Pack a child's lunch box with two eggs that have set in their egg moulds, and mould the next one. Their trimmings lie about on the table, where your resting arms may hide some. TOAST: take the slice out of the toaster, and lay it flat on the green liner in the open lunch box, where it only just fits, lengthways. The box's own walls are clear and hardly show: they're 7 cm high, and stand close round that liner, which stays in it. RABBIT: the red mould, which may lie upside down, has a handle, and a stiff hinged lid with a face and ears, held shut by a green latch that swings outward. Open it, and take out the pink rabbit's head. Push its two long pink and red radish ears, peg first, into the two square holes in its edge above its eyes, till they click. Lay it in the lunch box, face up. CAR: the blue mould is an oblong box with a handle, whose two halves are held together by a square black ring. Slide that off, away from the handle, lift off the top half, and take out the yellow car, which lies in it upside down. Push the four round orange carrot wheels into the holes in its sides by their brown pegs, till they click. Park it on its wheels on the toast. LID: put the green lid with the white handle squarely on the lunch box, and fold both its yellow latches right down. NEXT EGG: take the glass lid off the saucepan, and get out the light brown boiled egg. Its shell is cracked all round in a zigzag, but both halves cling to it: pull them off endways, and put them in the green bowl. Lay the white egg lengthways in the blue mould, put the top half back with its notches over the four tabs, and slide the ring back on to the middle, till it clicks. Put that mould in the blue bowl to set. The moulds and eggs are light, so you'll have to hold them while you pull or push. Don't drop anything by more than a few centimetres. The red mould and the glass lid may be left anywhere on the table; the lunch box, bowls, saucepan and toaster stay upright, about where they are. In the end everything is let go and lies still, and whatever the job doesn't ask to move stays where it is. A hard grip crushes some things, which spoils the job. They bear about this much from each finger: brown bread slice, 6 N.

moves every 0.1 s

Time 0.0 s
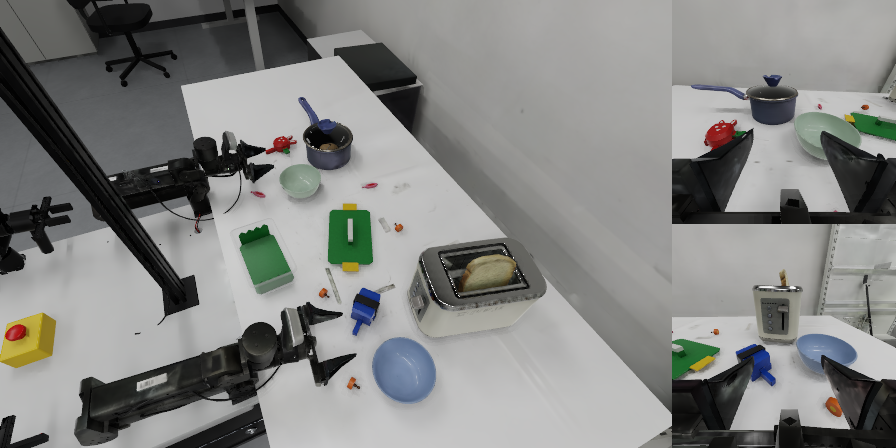C550 R510676319595512528529497404088 L450676463591513538539496408088

R512493505497501505460
R524486509495503510460
R526474508496504507460
R535463510496505504474
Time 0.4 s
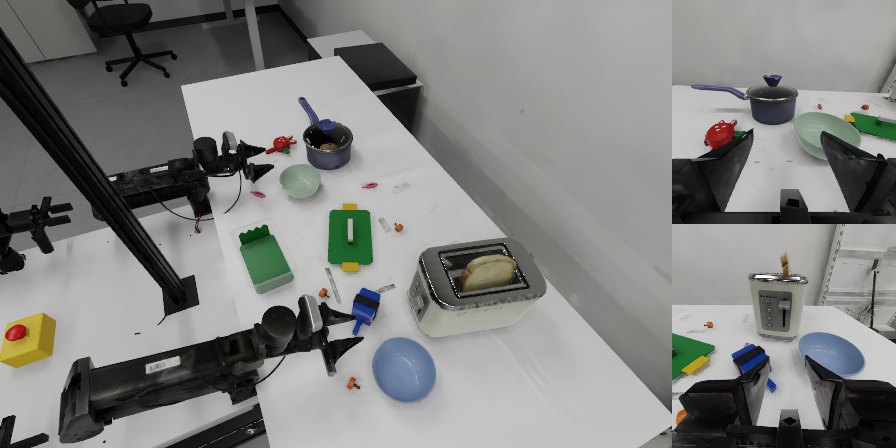C550 R517675323593528525528494404040 L450676463591513538539496408088

R543464514495504508486
R549460517495504508495
R549462516495504509500
R547467516495504510500
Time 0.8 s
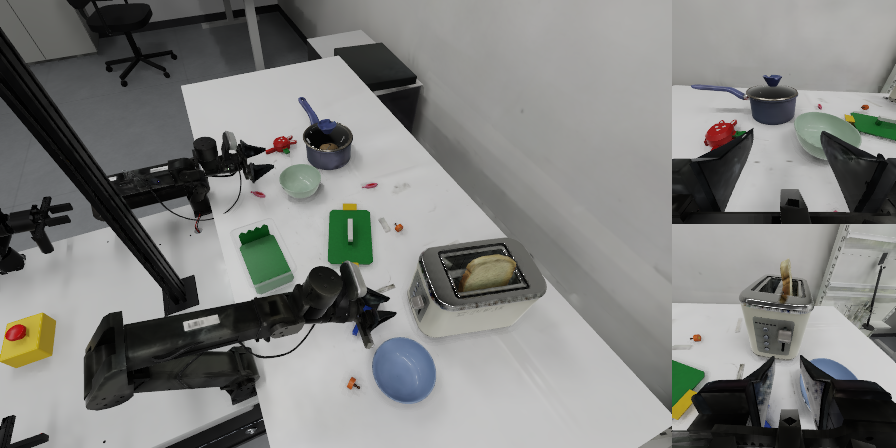C550 R535662329589540519525489404031 L450676463591513538539496408088

R547468516495504510500
R546468516495504511500
R546468516495504511500
R545470516494505512500
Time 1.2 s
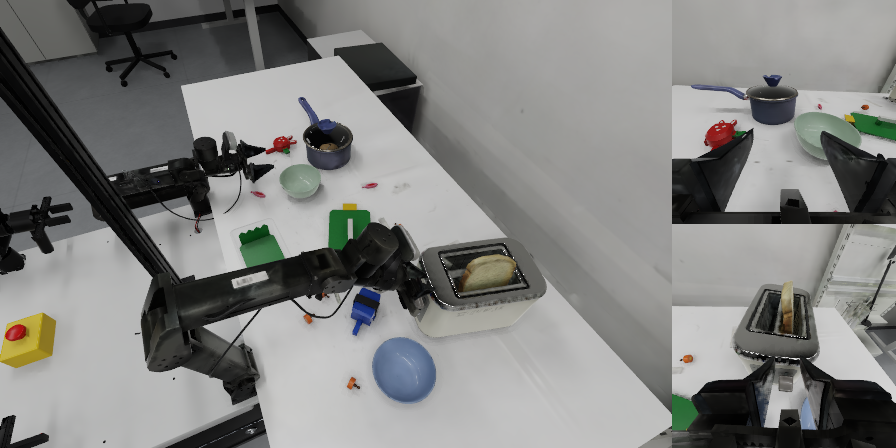C550 R553650337584553513524486404031 L450676463591513538539496408088

R544471515493505513500
R539474513492505516500
R535478511491505518500
R518491504493504513500
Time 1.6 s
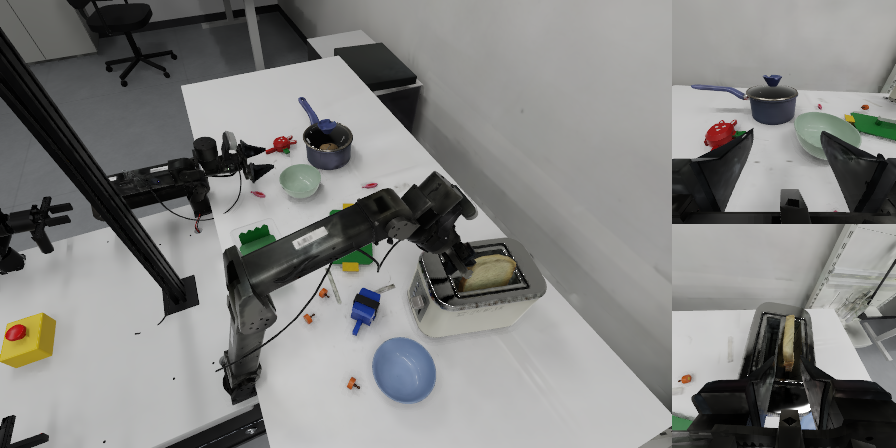C550 R569639343574567504522481404031 L450676463591513538539496408088

R501504498496503507500
R497503497498502502500
R502497499
R502497499
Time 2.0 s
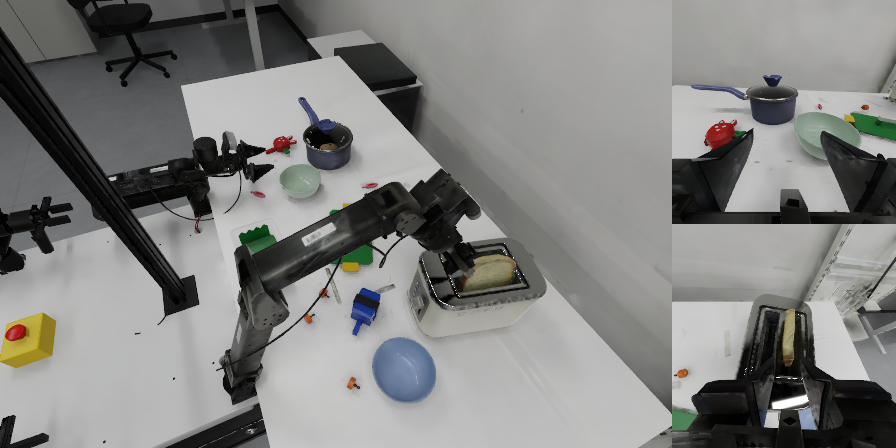C550 R569641343571571501522479405031 L450676463591513538539496408088

R502497499
R502498499
hold
hold
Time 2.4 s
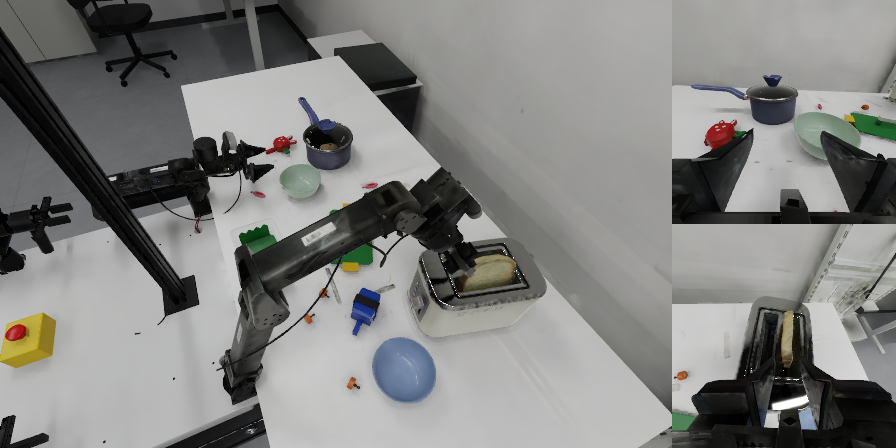C550 R569640342571570501521479404031 L450676463591513538539496408088

hold
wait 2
R508506501498503501500
R514510501495506502500
R513512500495507503500
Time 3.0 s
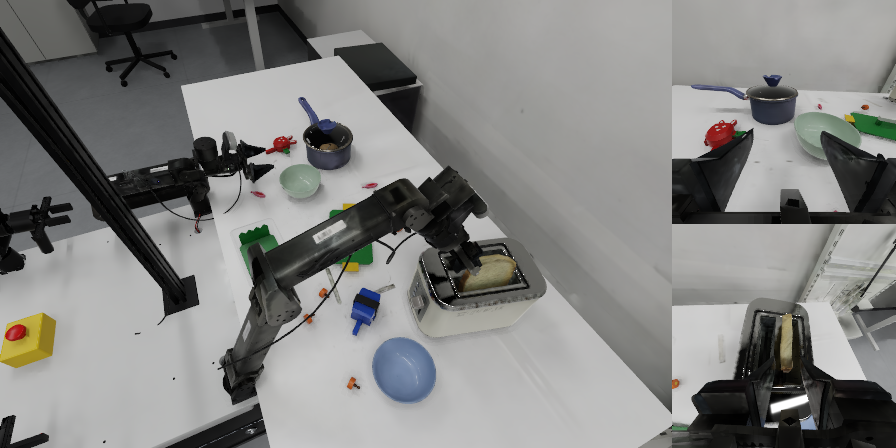C550 R573642343570571495517476404031 L450676463591513538539496408088

R509511499496505502500
R508507498498503501500
R508506498498502500500
R506506499
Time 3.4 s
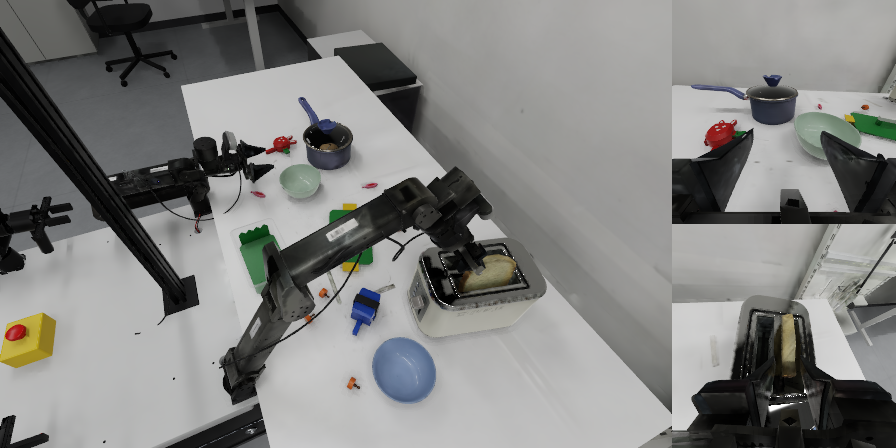C550 R576645343569572490514473405031 L450676463591513538539496408088

R506505498
R506504498
R507504498
R507505499
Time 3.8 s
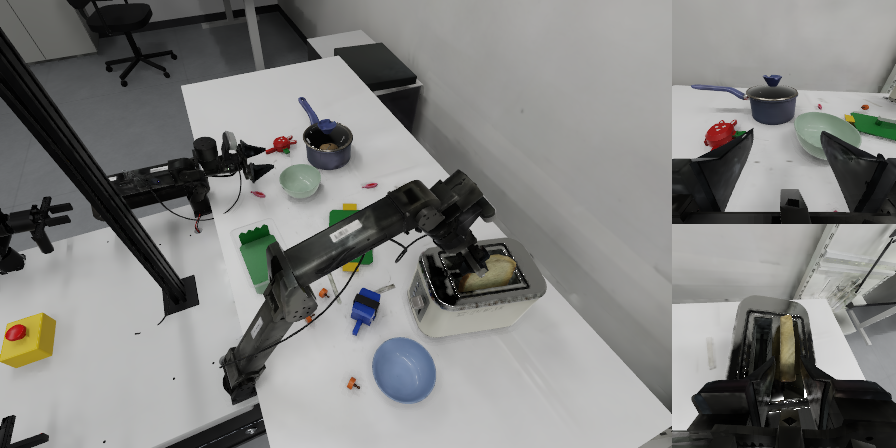C550 R577646342569571489513473405031 L450676463591513538539496408088

R505505500
R503504500
R501502500
hold
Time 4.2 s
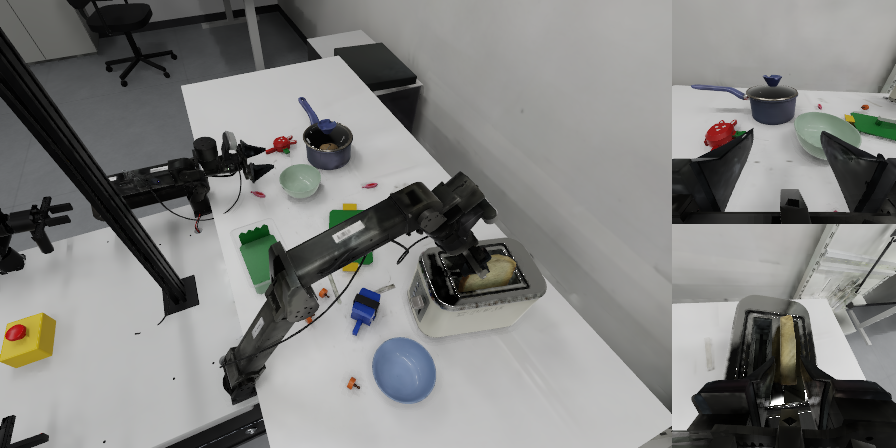C550 R578647342569571489513473405031 L450676463591513538539496408088

hold
hold
hold
R500500500500500500495
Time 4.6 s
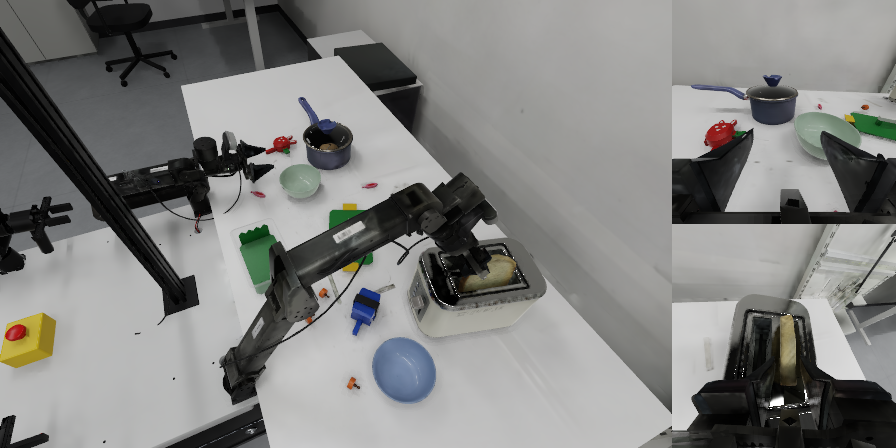C550 R578648342569571489513473405030 L450676463591513538539496408088

R500500500500500500495
R500500500500500500495
R500500500500500500495
R500500500500500500495
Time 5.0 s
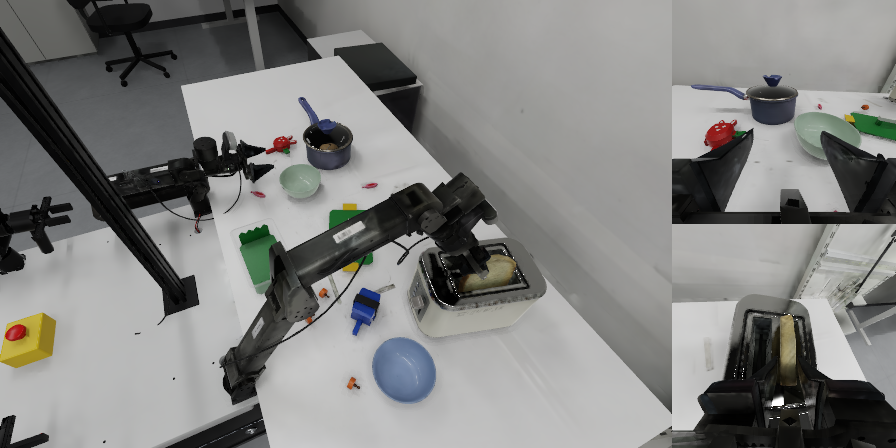C550 R578648342569571489513473405024 L450676463591513538539496408088

R500500500500500500495
R500500500500500500495
R500500500500500500495
R500500500500500500495
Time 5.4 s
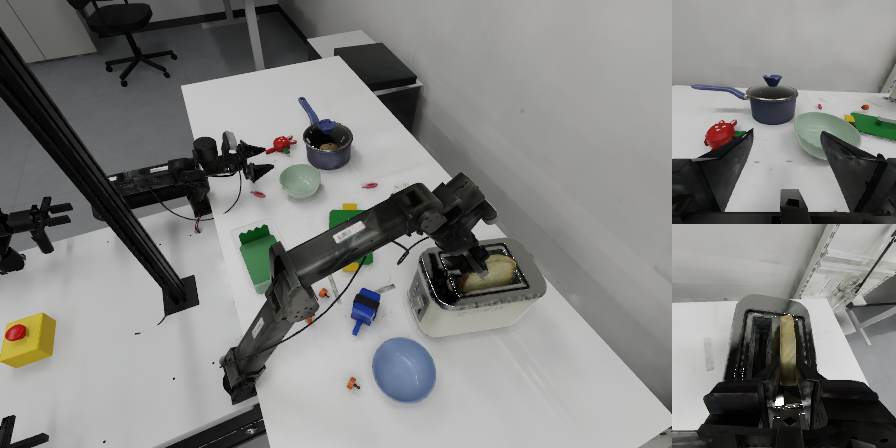C550 R578648342569571489513473405017 L450676463591513538539496408088

R500500500500500500495
hold
hold
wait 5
R497483504501499497500
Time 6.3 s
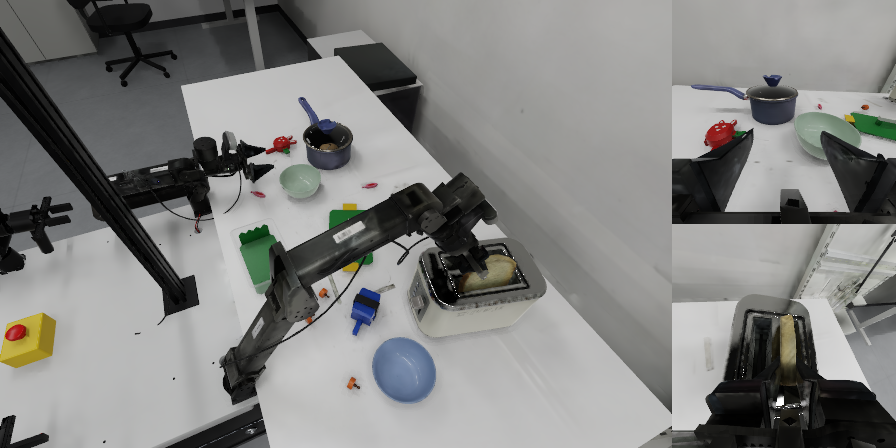C550 R578647342569571489513473405015 L450676463591513538539496408088

R493467509501498493500
R489457511502497488500
R485456511501496486500
R484456510503496485500
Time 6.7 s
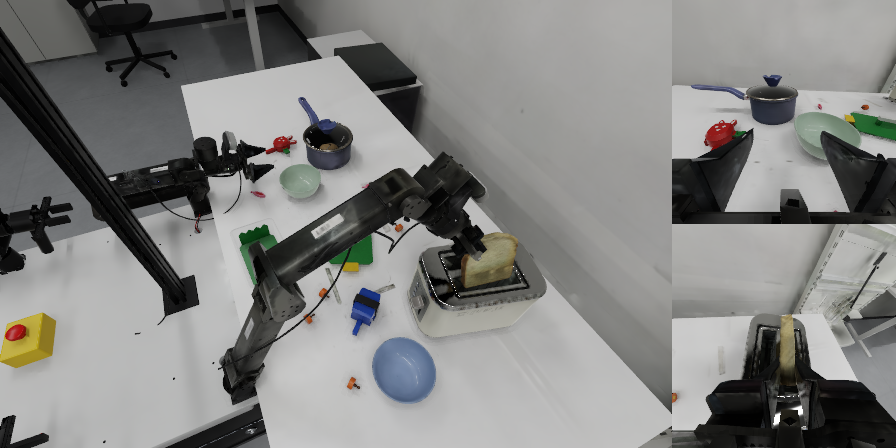C550 R574633346579561495514474405015 L450676463591513538539496408088

R482459510505496485500
R474473510508496493500
R468484511510496500500
R464493511511495506500
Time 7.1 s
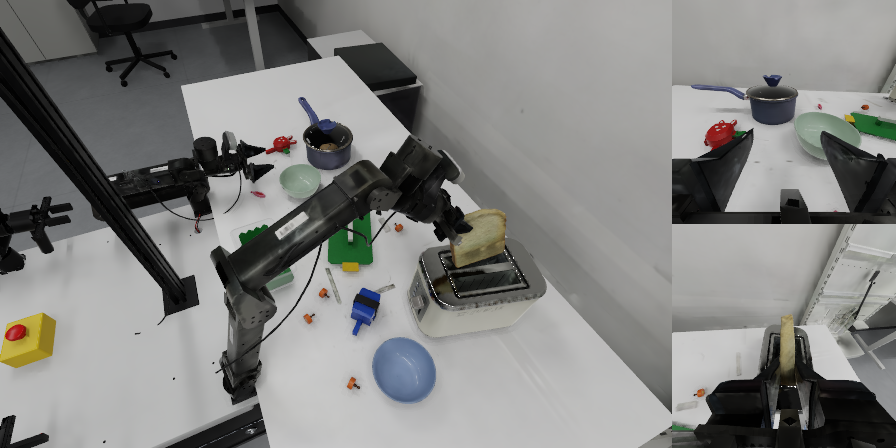C550 R563623350583555505518482403015 L450676463591513538539496408088

R461500511510496507500
R460503512509496507500
R460503512508497506500
R473502508506498504500
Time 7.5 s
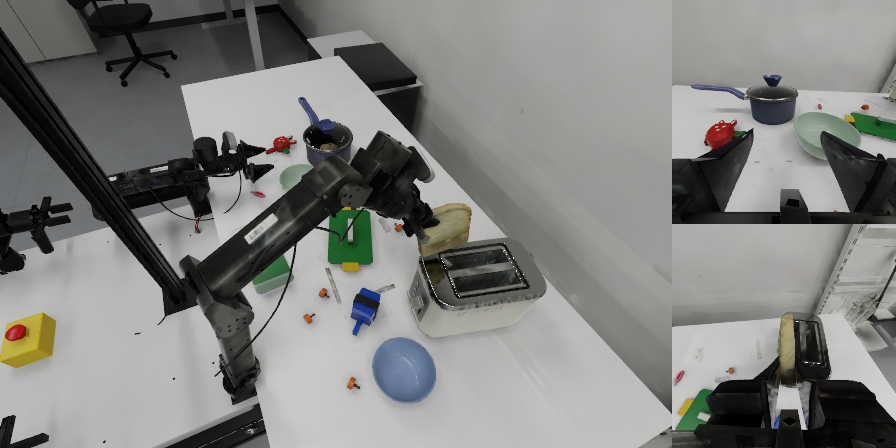C550 R551623354579560514523492403015 L450676463591513538539496408088

R473504507505499504500
R469506508506498504500
R462505510507498504500
R474502507506499503500
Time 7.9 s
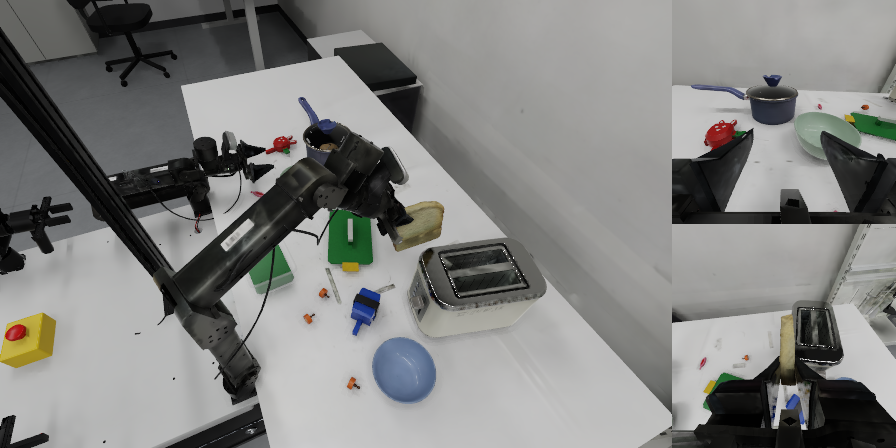C550 R538625357575562522527501404015 L450676463591513538539496408088

R474503506505499503500
R469507508505499504500
R462506510506498504500
R474504505504500502500
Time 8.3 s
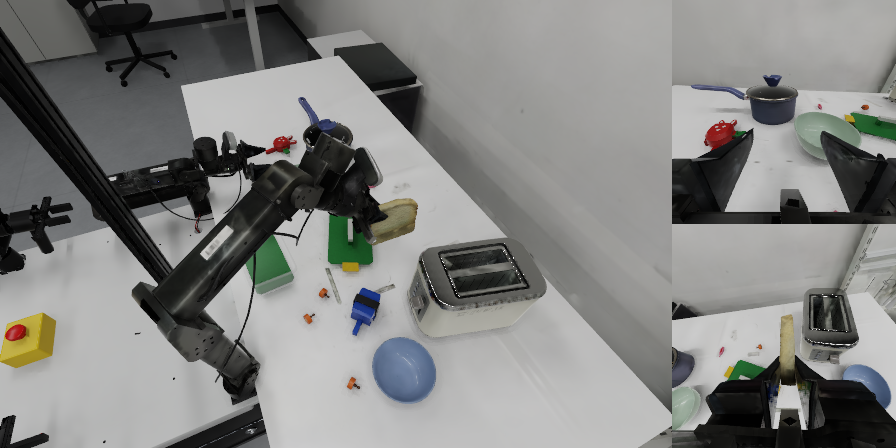C550 R526627361571564529530509405015 L450676463591513538539496408088

R475505503504500502500
R470507505504500503500
R464507508506499503500
R476504504504501502500
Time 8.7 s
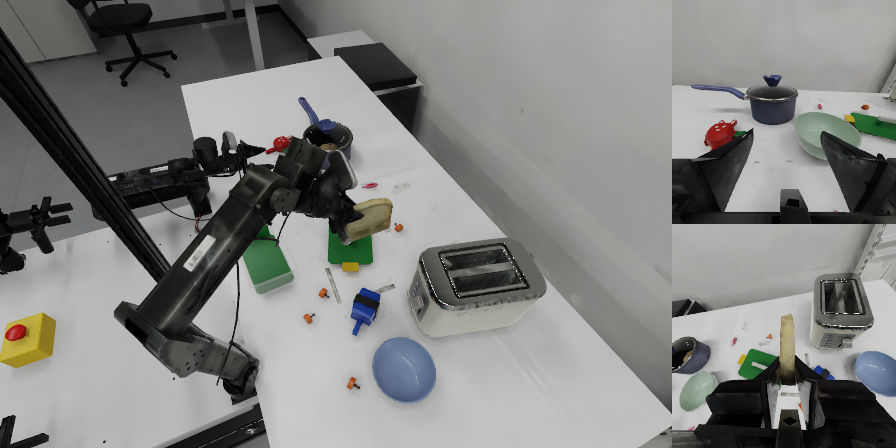C550 R514630364568565534533515407015 L450676463591513538539496408088

R476505503504501502500
R471507505505501502500
R464508507506499503500
R477505503504501502500
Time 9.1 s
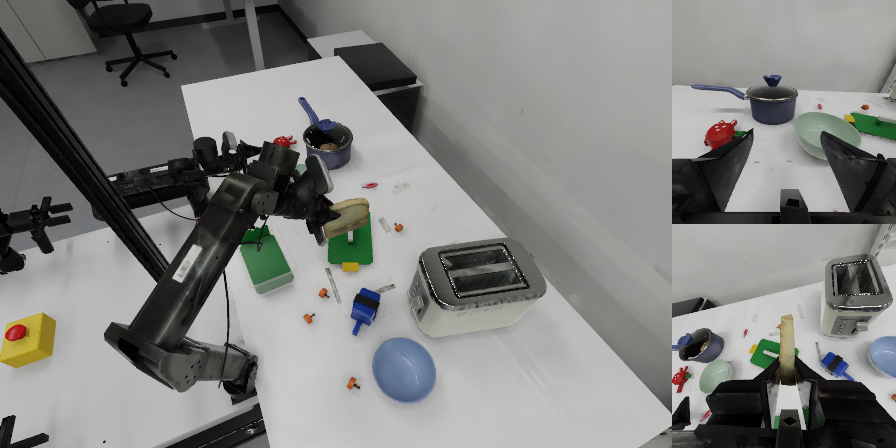C550 R503633367564566540534522409015 L450676463591513538539496408088

R477506503504501502500
R472508504504501502500
R465510507505500503500
R478506503504501502500
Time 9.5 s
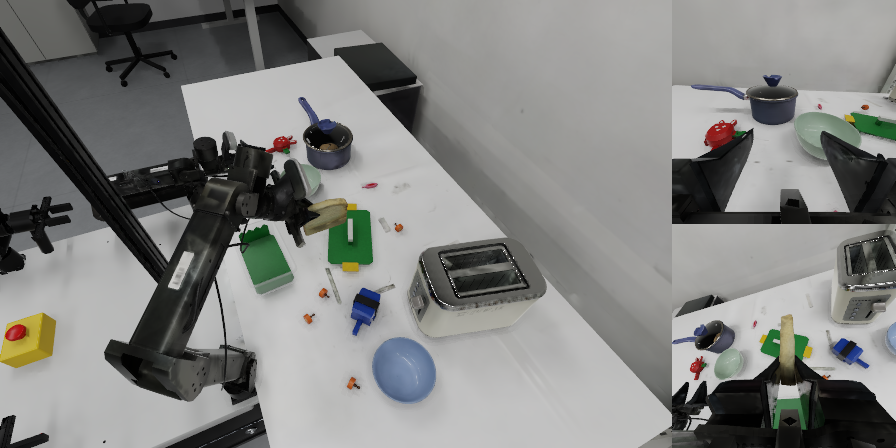C550 R492636370561566545535528411015 L450676463591513538539496408088

R478507502504501502500
R473508503505501502500
R467511506506500503500
R479507503504501502500
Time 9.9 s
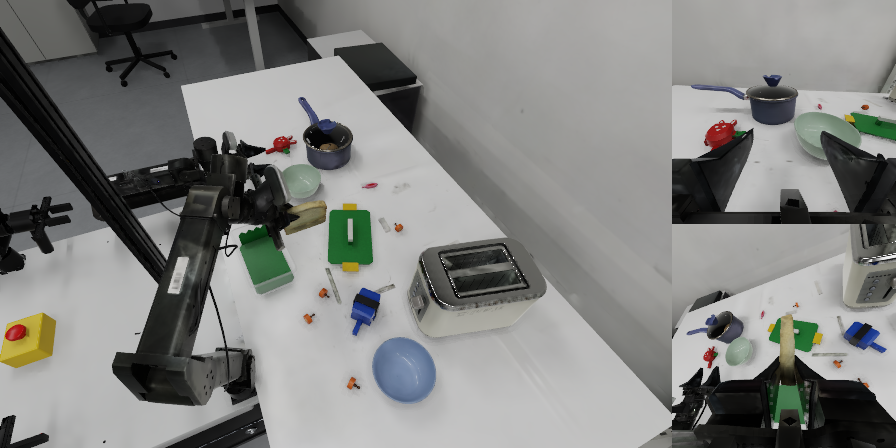C550 R481640372557566549536534413015 L450676463591513538539496408088

R480507504505501502500
R474509505506501502500
R468512507507500503500
R480507504506501501500
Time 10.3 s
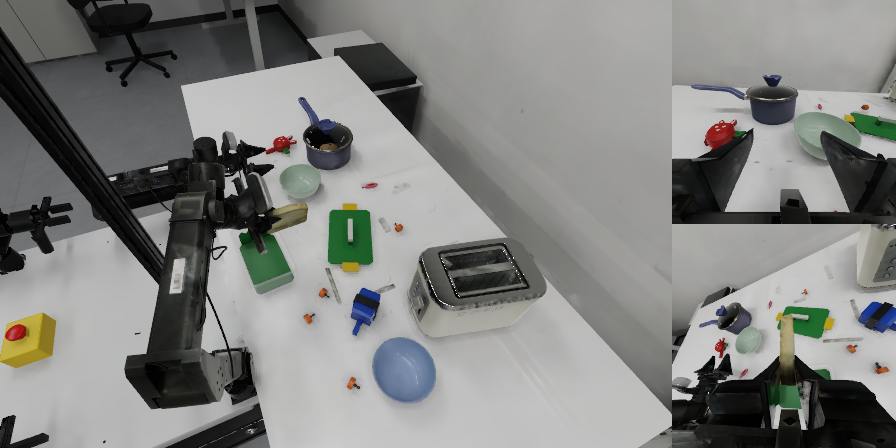C550 R469645375552565555537541416015 L450676463591513538539496408088

R481507504506501502500
R476509506507500502500
R471513507508499503500
R480509505506500502500
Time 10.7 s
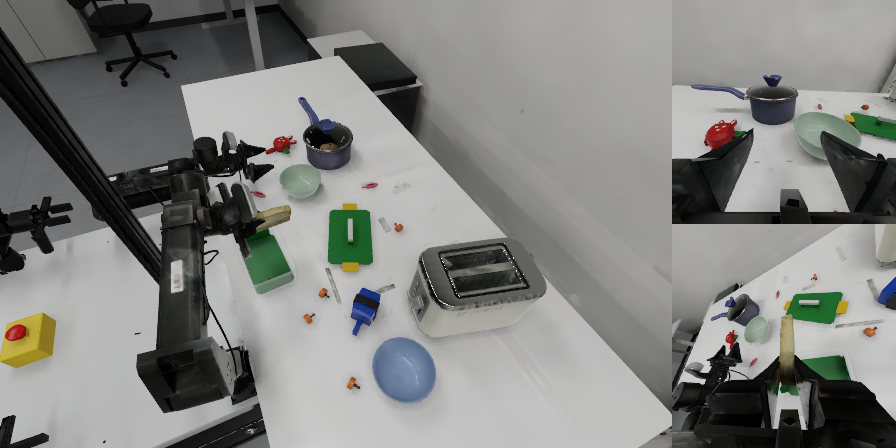C550 R459650378547563561537548421015 L450676463591513538539496408088

R486507504506501502500
R488507503507501502500
R489509503506500502500
R492506503505500501500
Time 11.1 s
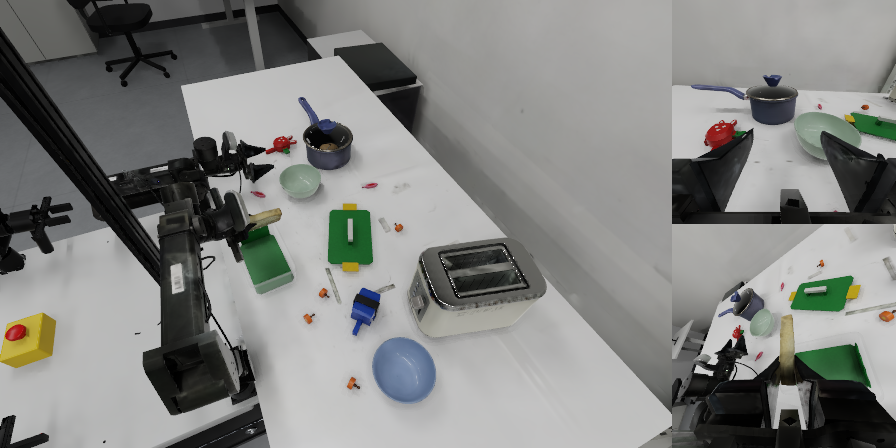C550 R454654379544562565536554424015 L450676463591513538539496408088

R494503502505500501500
R495502501504501500500
R496501501503501500500
R497502500503501500500
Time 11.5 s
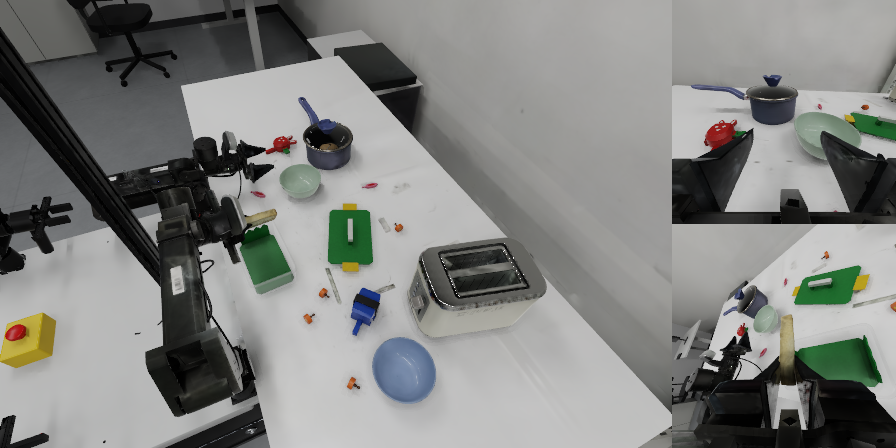C550 R451655380542560568536558427015 L450676463591513538539496408088

R497503500
R497502500503501499500
hold
R502499499
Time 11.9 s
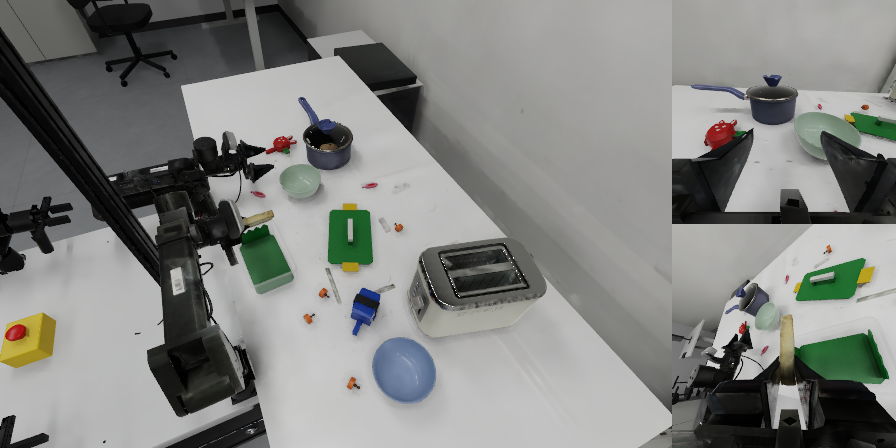C550 R448657381541559570535560429015 L450676463591513538539496408088

R503498499
R503498499
R503498499
R503498498
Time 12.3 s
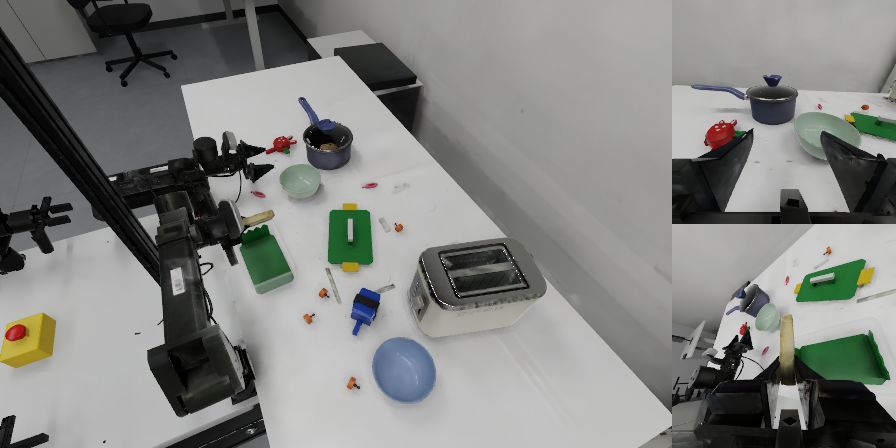C550 R449657381542558570535561429015 L450676463591513538539496408088

R503498498
R502499499
hold
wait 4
R498511498499498502500
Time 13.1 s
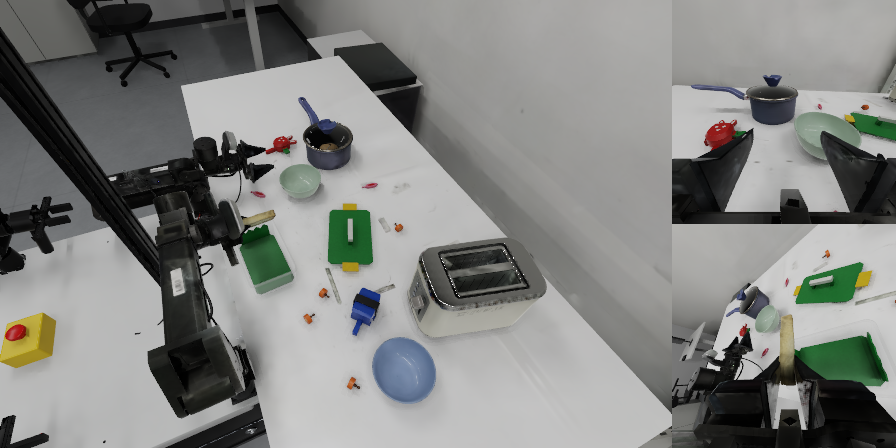C550 R449657380543558570535561429015 L450676463591513538539496408088

R497522496498497503500
R496530498499497503500
R496528501500498502500
R497521503
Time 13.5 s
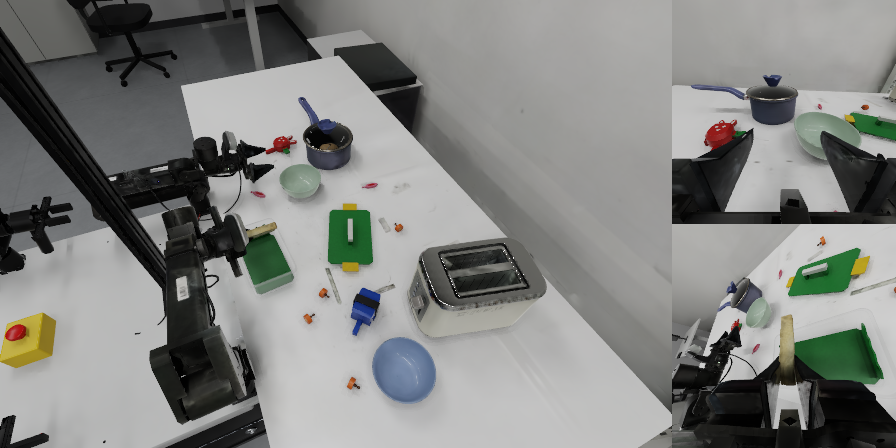C550 R449667379541559569535560428015 L450676463591513538539496408088

R497517503
R497515503
R498513502
R498510502
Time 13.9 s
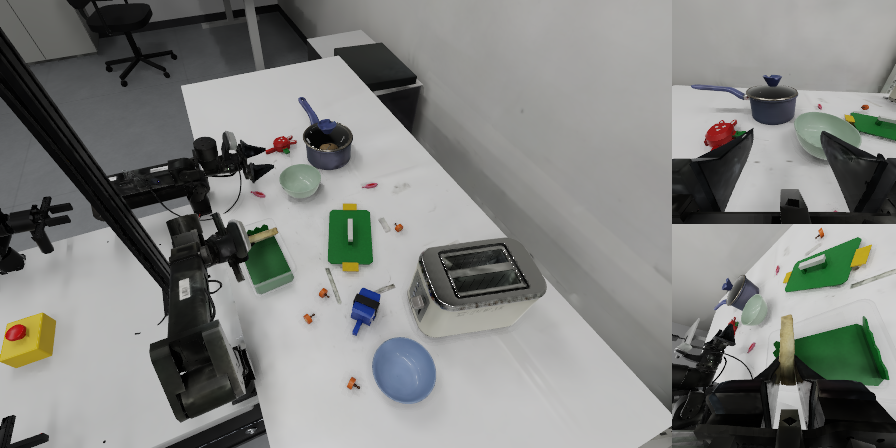C550 R449673379541559569535560428015 L450676463591513538539496408088

R498509502
R497508502
R497508502
R498509501
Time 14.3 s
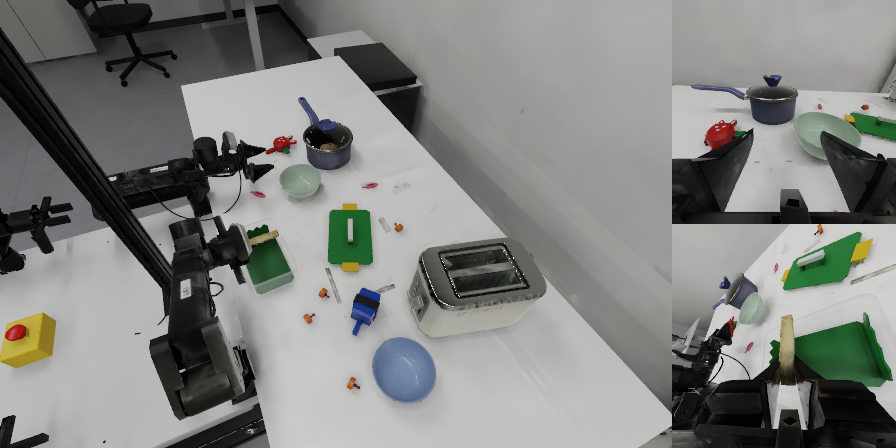C550 R449676379541559570535560428015 L450676463591513538539496408088

R498508501
R498504502
R497501502
R498502501
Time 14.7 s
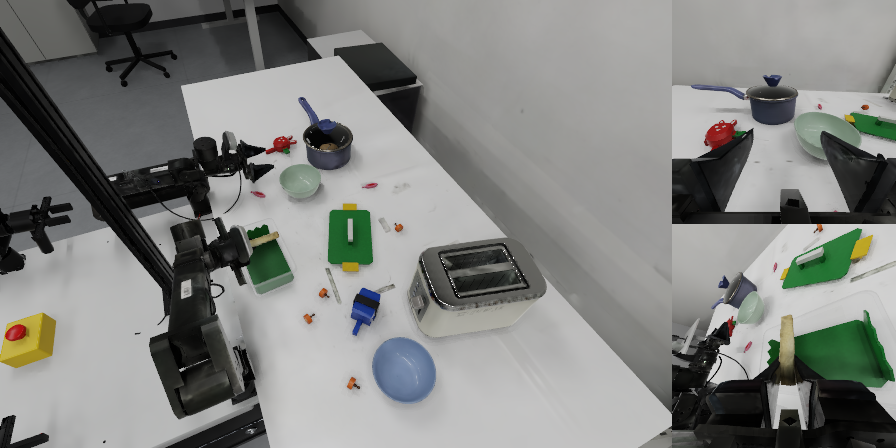C550 R449677379541559570535560428015 L450676463591513538539496408088

R498502501
R498501501
R498501500
R498501500
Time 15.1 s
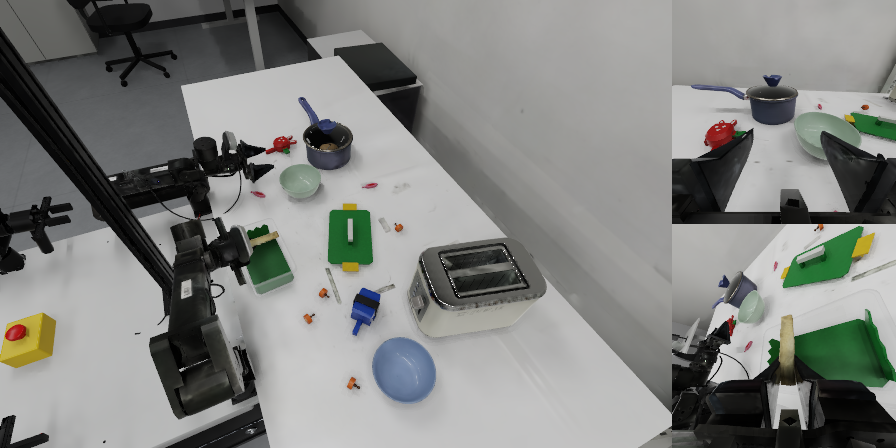C550 R449677380540559570535561429015 L450676463591513538539496408088

hold
hold
R499501500500499500525
R500501500500499500525
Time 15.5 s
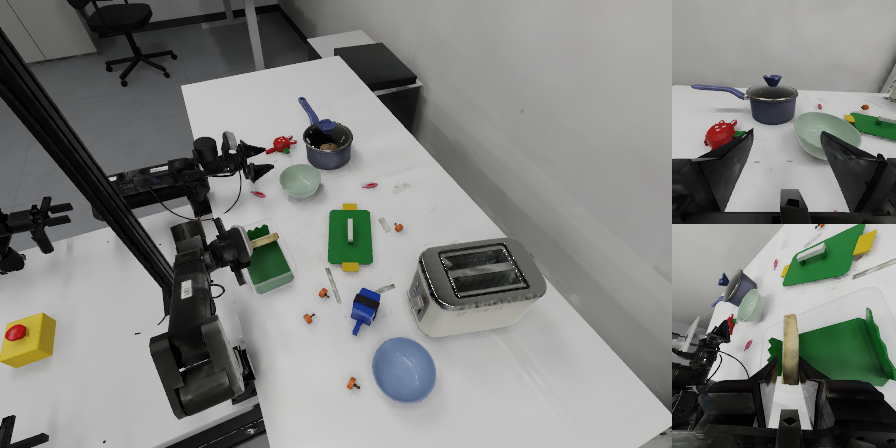C550 R448677380539560570536560429030 L450676463591513538539496408088

R504505498495497504516
R508508496490494507500
R509511493487491509500
R507511493486489510500
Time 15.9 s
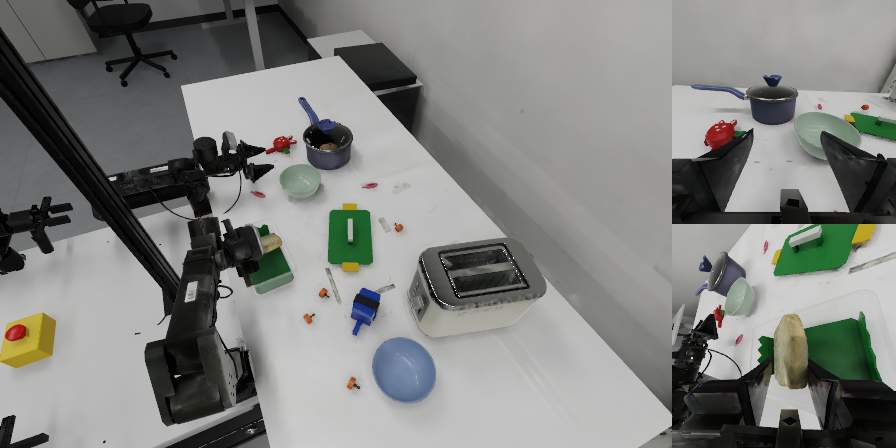C550 R452681378528571565535555424039 L450676463591513538539496408088

R507512493486489510500
R507512493486489510500
R507512493486489510500
R506511493486489510500
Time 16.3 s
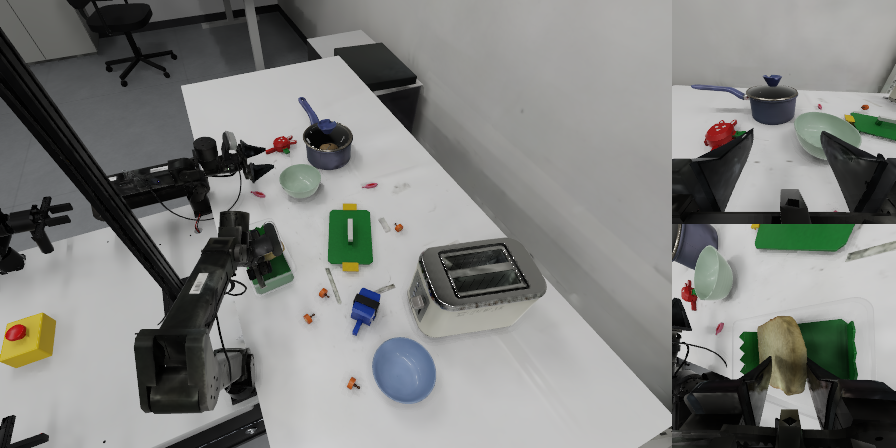C550 R455685376513583554537547420039 L450676463591513538539496408088

R505503492489491508500
R505496491492493506500
R505487491496496503500
R504482490498498501500
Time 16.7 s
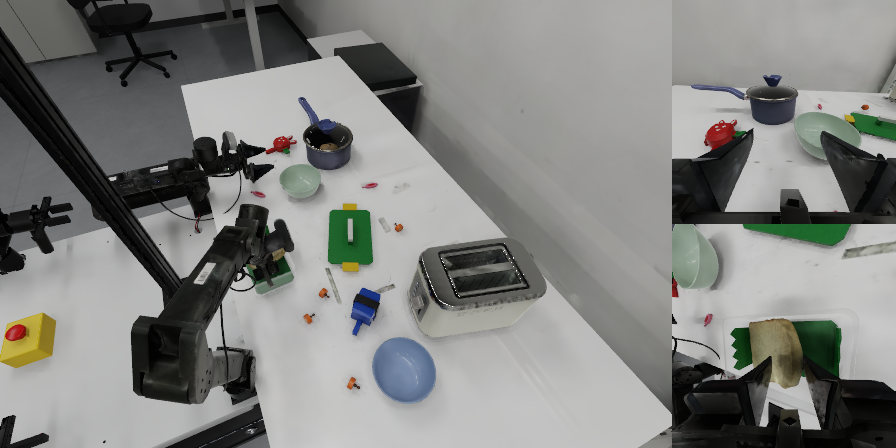C550 R457684372501589545540541418039 L450676463591513538539496408088

R502487493
R501495497
hold
hold
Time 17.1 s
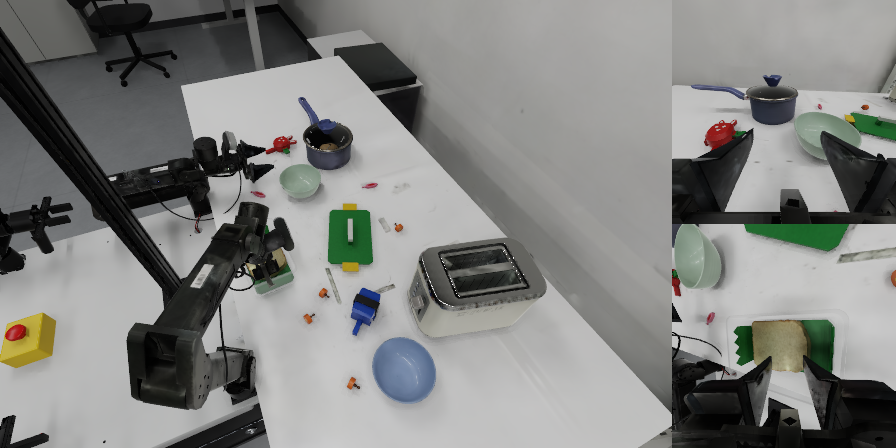C550 R457682371501590544541540418039 L450676463591513538539496408088

hold
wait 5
R500487500 L495506513498498506460
R500476499 L489513526495496513460
R500480499 L492509518496499511460
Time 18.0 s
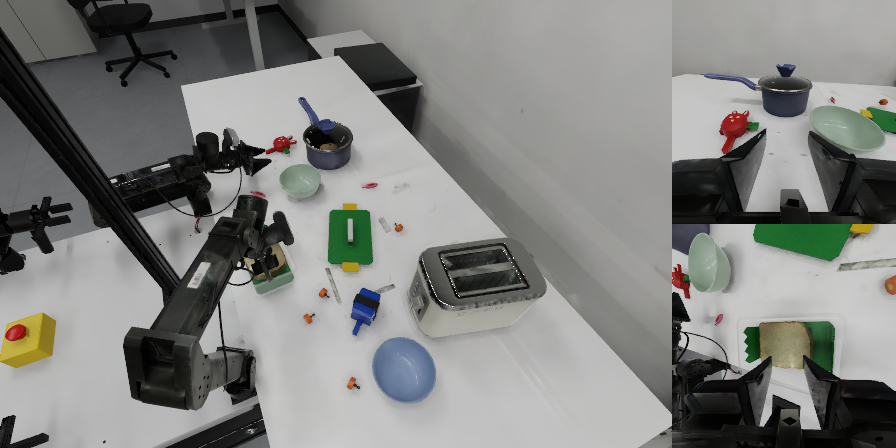C550 R458675372501589546540541419039 L447679470587524543545496411049

R500485497 L493508515497502508475
R499484498 L490510522498501509487
R499480499 L488510529498500509500
R500489498 L490508529499501509500
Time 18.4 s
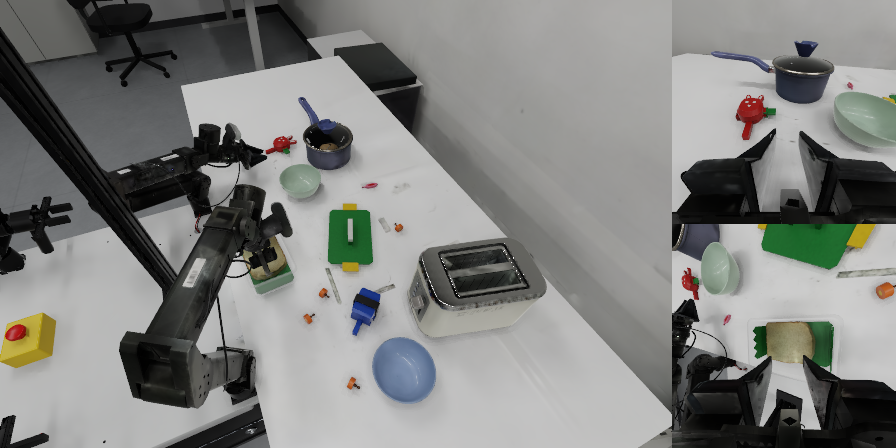C550 R458669372501589545541541419039 L443685480582539543549495413031

R500498498 L491507527500501508500
R500502498 L492505524501501507500
L493503520501501506500
L495502516501501506500
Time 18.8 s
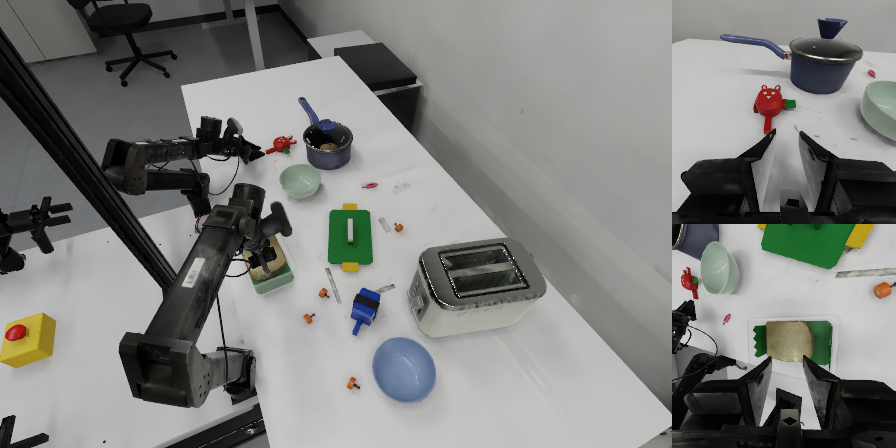C550 R458668371500589545541541418039 L439689488576548543550498414031

L496502513500501505500
L497502511500500505500
L498501508499500504500
L497501508500500504500
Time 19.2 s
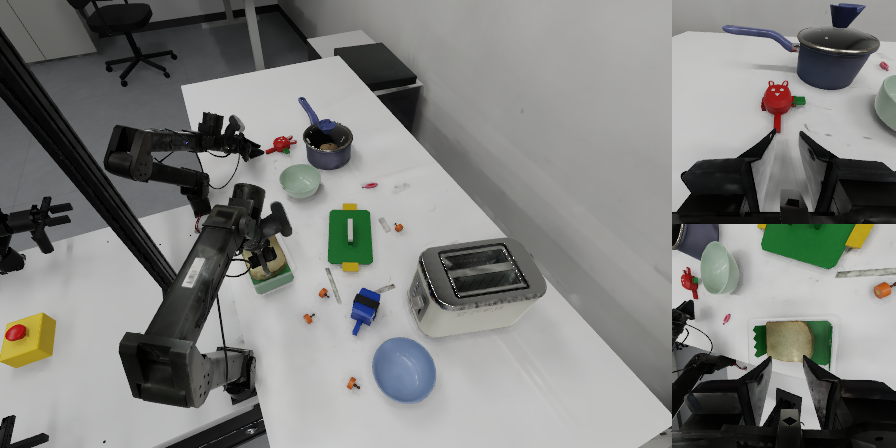C550 R458668371500589545541541418039 L437691492573553543551499414031

L497501508500500504500
L497502507499499504500
L497502507499499504500
L497501506499500503500
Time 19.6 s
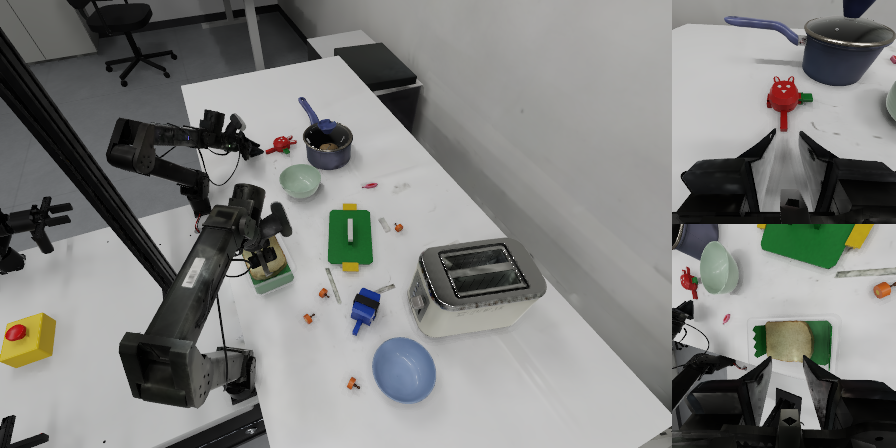C550 R458669371501589545541541418039 L436692494570557543552500415031

L499500504
hold
L501498500
L501497500
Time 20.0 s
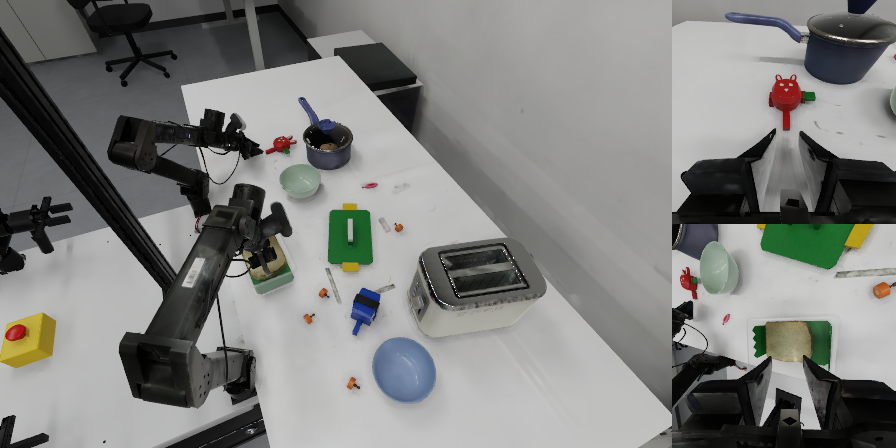C550 R458669371501590545541540418039 L436692495570558543552500415031

L501497500
hold
hold
hold
L507505503
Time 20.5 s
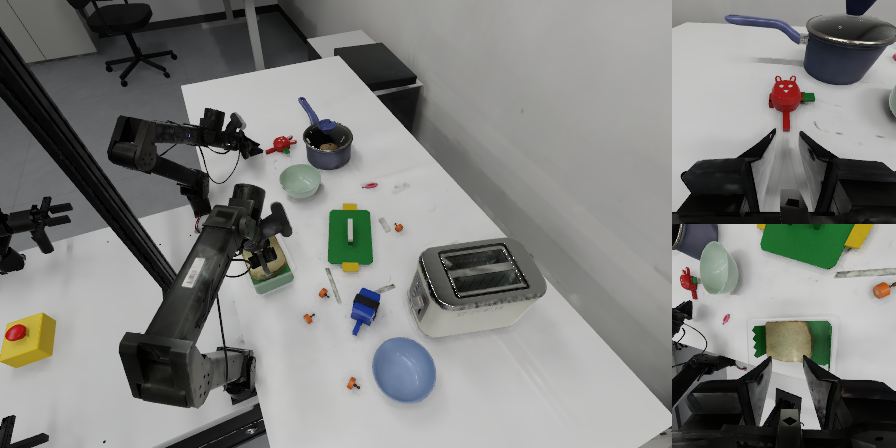C550 R458669371501590545541540418039 L436692495570558542551501414031

L513509507501500499500
L512508509
L509506509
L507505508
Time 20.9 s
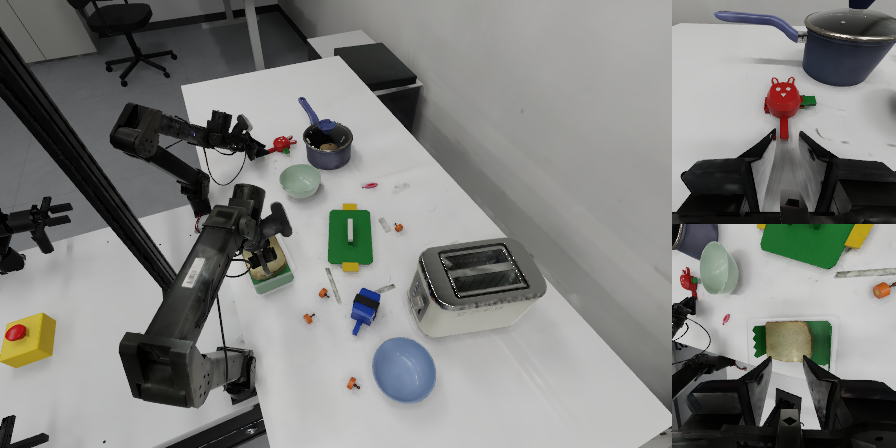C550 R458669371501590545541540418039 L441694497571557542550501413031

L506506507
L504504505
L504504505
L504504505
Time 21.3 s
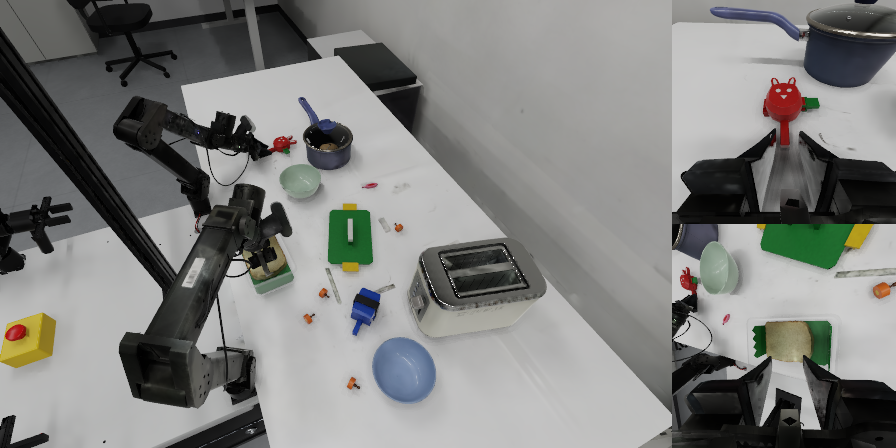C550 R458669371501590545541540418039 L443697498571557542550501413031

L505505505501499499500
L505504505
L502502504
L500501502
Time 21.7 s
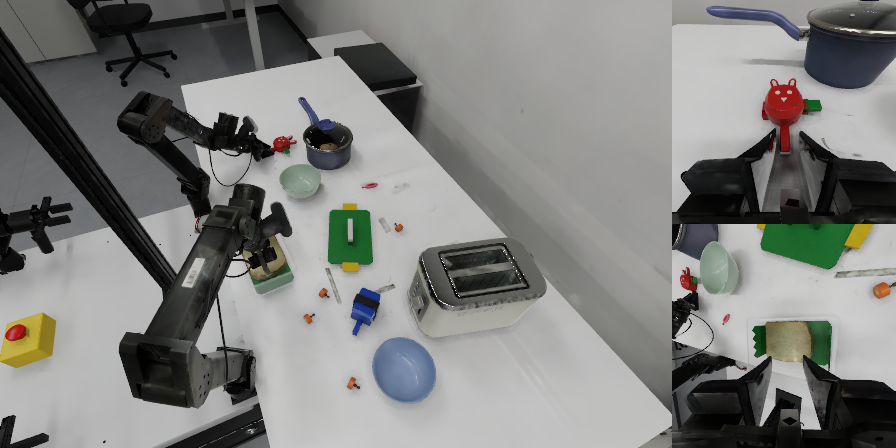C550 R458669371501590545541540418039 L445697500572556542550501413031

L499501501
L499501501
L499501501
L499502501
hold
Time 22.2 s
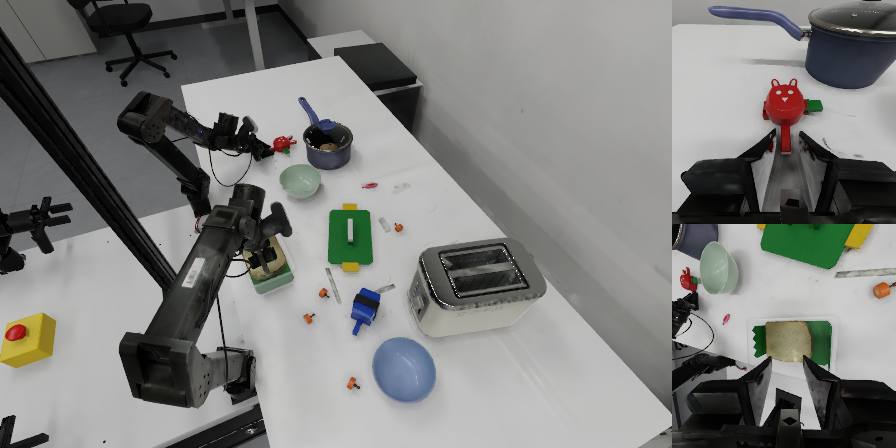C550 R458669371501590545541540418039 L445698500571556543551502414031

hold
hold
hold
R499498504508500501485 L500500500499500500469
